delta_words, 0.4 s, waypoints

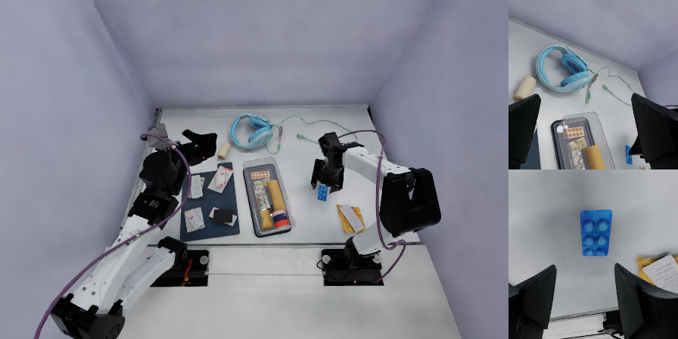R 275 792 382, 5 99 15, 96 -1 -26, 62. L -164 525 417, 17 1 99, 77 -62 -13, 96. Camera 846, 0 86 51, 100 0 0

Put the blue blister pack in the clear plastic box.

R right 14 up 1 away 7 tipaway 3 tipright 1 close 1 L right 0 tipaway 0
